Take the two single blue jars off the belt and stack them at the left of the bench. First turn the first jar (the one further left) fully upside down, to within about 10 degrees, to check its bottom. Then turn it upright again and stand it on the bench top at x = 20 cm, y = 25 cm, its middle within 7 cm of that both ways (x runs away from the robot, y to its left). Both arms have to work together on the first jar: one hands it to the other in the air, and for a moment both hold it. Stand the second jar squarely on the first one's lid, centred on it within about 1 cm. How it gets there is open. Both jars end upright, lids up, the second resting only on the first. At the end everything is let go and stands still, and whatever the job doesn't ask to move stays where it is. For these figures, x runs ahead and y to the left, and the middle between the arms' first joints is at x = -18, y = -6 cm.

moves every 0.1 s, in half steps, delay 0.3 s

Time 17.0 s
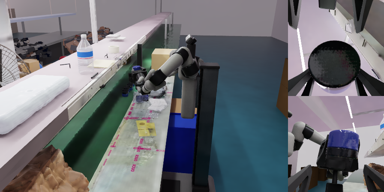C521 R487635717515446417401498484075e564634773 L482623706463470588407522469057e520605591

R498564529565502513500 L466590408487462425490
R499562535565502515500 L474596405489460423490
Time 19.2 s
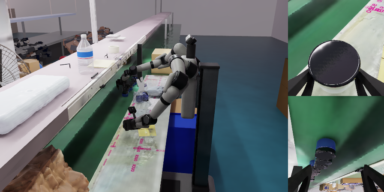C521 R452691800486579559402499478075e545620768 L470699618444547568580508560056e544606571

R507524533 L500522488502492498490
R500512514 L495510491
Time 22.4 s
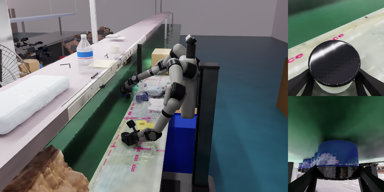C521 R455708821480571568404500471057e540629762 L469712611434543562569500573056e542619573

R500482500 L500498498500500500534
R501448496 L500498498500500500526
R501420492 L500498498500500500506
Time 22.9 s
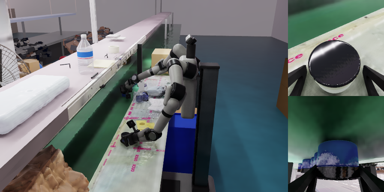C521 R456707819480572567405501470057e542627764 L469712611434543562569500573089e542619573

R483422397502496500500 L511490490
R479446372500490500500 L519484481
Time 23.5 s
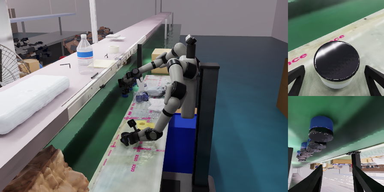C521 R449688796474572565407499464043e547616770 L470710609434542562569501573089e543617572

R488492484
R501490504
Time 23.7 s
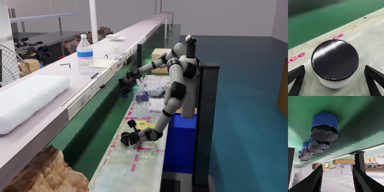C521 R453689802478570568405501468043e547616769 L470710610434542563569500572089e543617572

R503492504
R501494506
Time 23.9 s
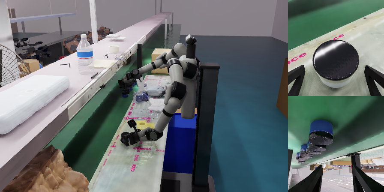C521 R451689798476571566406500466043e547616769 L470710610434542562569501572089e543617572

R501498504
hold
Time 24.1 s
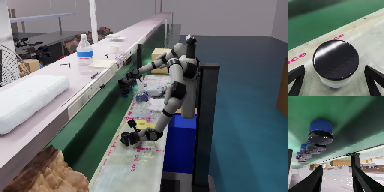C521 R451688799477571567406500467043e547616769 L470710610434542562569501572089e543617572

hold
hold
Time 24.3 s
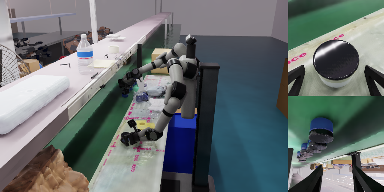C521 R451688799477571567406500467043e547616769 L470710610434542562569501572089e543617572

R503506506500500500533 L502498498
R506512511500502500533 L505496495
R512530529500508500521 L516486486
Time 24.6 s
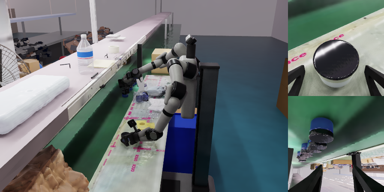C521 R451688799477571567406500467043e547616769 L470710610434542562569501572089e543617572

R521548543500512500500 L529478476
R521560547498512502500 L543470461
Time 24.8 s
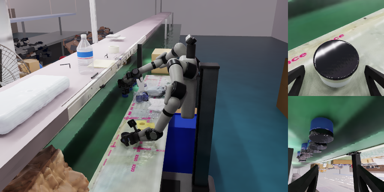C521 R452688799477571567405501468073e547616769 L470709609434542562569501573089e544616572

R517560544498510502500 L546462453
R506556542500508502500 L549458450
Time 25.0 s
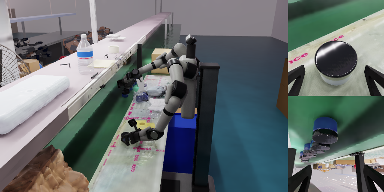C521 R454692804482571568404501473076e546618769 L473707608434541563569500572089e545614571

R495556537500504502500 L549456450
R491552522 L546460453
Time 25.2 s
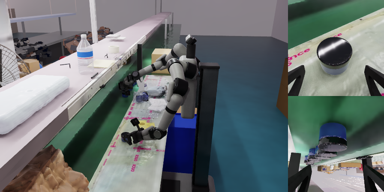C521 R456698809484571569403501477076e546621768 L478703604434541563569500572089e547609570

R492548511 L544462455
R492532501 L534472467
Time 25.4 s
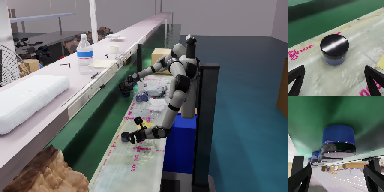C521 R457702815486570570402500480076e543625766 L482699599434542563569500572089e549605570

R493520497 L525482478
R493510495 L511492490
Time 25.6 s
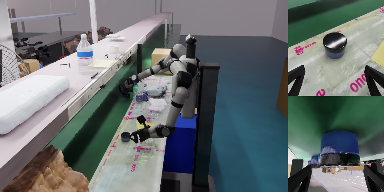C521 R456706817486570570402500480076e541627763 L487695595434542563569501572089e551600569

R496506499 L506498499
R498504500498498500469
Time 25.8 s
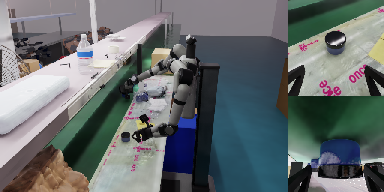C521 R456708817486571569402500480076e540629762 L489693592434542562569501572089e552598569

R498504500498498500469
R498502498500498502481
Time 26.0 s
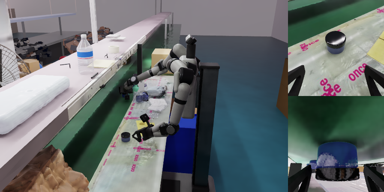C521 R456708816486571569402500480076e540629762 L489693592434542562569501572089e552597569

R495504497500498502488
R498504498500500500488
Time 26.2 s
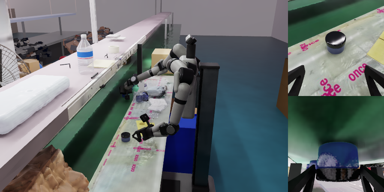C521 R456709817486571569402500480057e540629762 L489693592434542562569501572089e552597569

R499504496500500500488
hold
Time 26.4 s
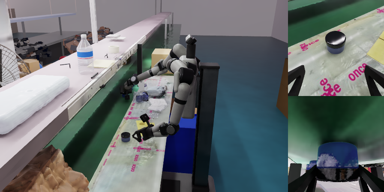C521 R456709817486571569402500479057e539629761 L490693592434542562569501572089e552597569

hold
hold
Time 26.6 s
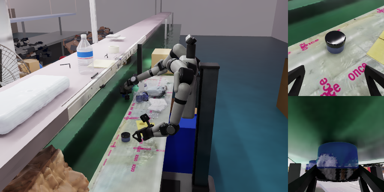C521 R455709817486571569402500480057e539629761 L490693592434542562569501572089e552597569

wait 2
R502492502
R502482502
R499450494
R499420494
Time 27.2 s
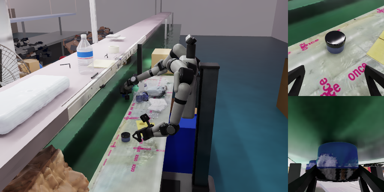C521 R455709817485571569402500479057e540629762 L490693592434542562569500572089e552597569

R489398469
R484394444
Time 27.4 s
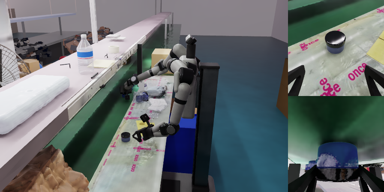C521 R456708815486572568402501479057e541627763 L490693592434542562569500572089e552597569

R479418400502496502490
R478442376500490500490
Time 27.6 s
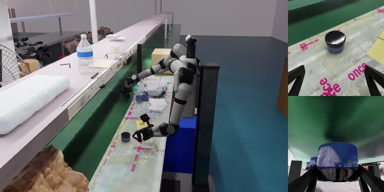C521 R456699812486571569402501479057e544623766 L490693592434542562569500572089e552597569

R478466364500478500490
R478478366500472500490
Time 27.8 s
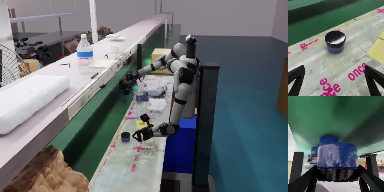C521 R454690803485570569402500478057e545619768 L490693592434542562569501572089e552597569

R476484364500462502490
R474482364502458502490
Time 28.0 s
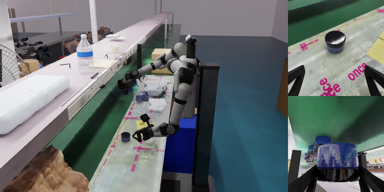C521 R452688788480572567404500471057e545617768 L490693592434542562569501572089e552597569

R477486358502454502490
R479488354500452502490
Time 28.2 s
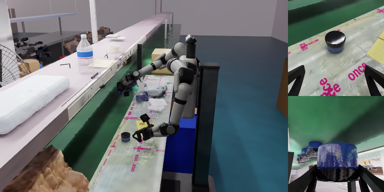C521 R451688775473572564408501460057e545617768 L490693592434542562569501572089e552597569

R485488353500452502490e482486485
R491486354501452504490e477486481
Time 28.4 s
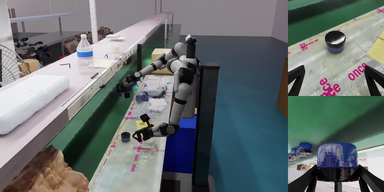C521 R449688762464571560415501447057e544617767 L490693592434542562569501572089e552597569

R496482351501452504490
R502482350501452504490
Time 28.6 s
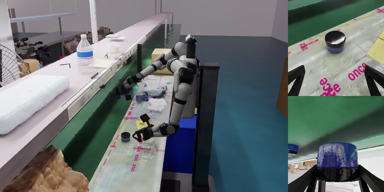C521 R448689747455572553425501434057e543616765 L490693592434542562569501572089e552597569

R511486353500454502490
R519488352500454502490
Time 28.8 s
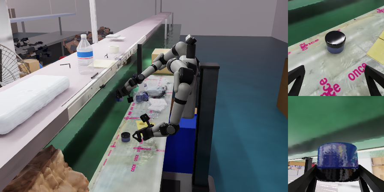C521 R448688733446572545437501423057e541616764 L490693592434542562569501572089e552597569

R521488353498454502490
R525486351498454502490
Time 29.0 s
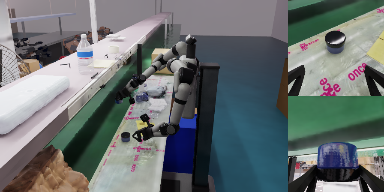C521 R450688719440572536450501414057e539616762 L490693592434542562569501572089e552597569

R525488353501454504490
R527488351501454504490
